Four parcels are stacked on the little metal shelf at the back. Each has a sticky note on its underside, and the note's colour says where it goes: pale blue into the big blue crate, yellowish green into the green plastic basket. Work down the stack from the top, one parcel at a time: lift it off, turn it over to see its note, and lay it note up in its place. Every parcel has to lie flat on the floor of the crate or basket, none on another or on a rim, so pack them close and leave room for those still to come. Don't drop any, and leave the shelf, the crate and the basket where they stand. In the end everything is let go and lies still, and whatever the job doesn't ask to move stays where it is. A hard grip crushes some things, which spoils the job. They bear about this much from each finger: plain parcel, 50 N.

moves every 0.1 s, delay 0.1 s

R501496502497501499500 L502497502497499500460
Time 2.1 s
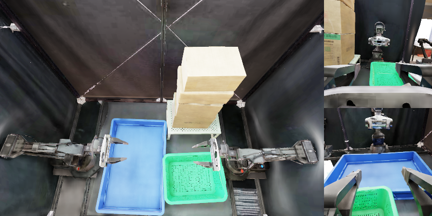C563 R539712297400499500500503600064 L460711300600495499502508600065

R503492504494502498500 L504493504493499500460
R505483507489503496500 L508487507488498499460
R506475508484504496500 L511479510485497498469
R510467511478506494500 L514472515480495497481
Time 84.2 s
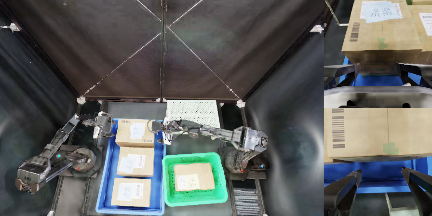C563 R495745331445583501502500600064 L433740338575567497505499600064

R508433510503502504500 L487454502
R505450510503502504500 L491471503
R502469510503502505500 L495489503
R501480510502502504500 L498500502
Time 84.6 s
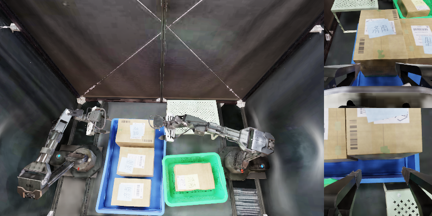C563 R497732331445583501502500600064 L430728338574567497506498600064

R500482510502502504500 L498502503
R499483510502502504500 L498502503
R499483510502502505500 L498502503
R500486508502501504500 L499502503
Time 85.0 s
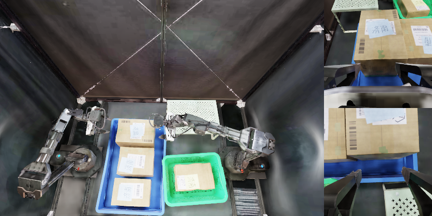C563 R498731332444583502503499600064 L430728338574567497505498600064

R499492505 L499502502
R499496502
R499498500
hold
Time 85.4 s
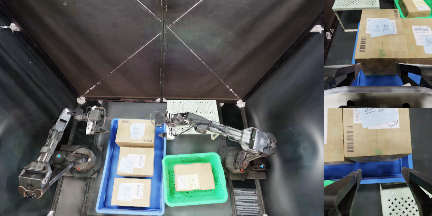C563 R497728334442581504504498600064 L429728339574567497504500600064

hold
hold
hold
hold
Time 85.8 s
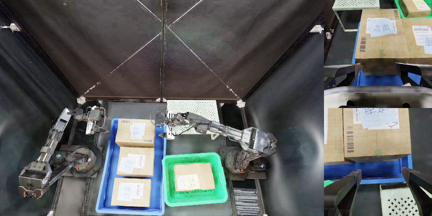C563 R497728334441581504504498600064 L429728339574567497504500600064

hold
hold
hold
hold
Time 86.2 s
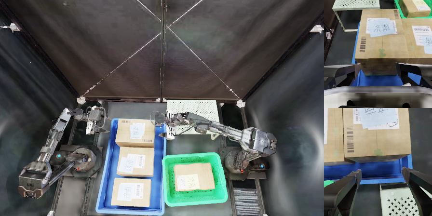C563 R497728334441581504504498600064 L429728339574567497504500600064

hold
hold
hold
hold
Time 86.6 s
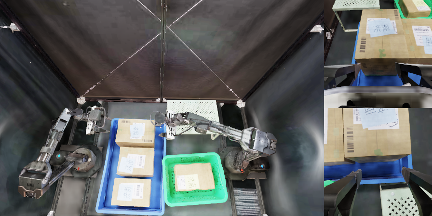C563 R497728334441581504504498600064 L429728339574567497504500600064

done
